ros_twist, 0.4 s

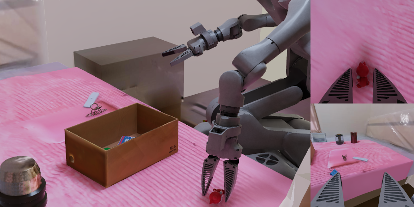R 341 -272 162, 93 -3 -37, -2 -100 3, 119. L 484 626 27, 20 21 -96, 71 -71 0, 61. Camera 1016 1764 833, -27 -88 -38, -96 29 0

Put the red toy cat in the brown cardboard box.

right_twist: {linear: {x: 0.000, y: 0.000, z: 0.000}, angular: {x: 0.00, y: 0.00, z: 0.00}}
right_gripper: {position: 0.119}
left_twist: {linear: {x: 0.000, y: 0.003, z: -0.006}, angular: {x: 0.00, y: 0.00, z: 0.00}}
left_gripper: {position: 0.061}
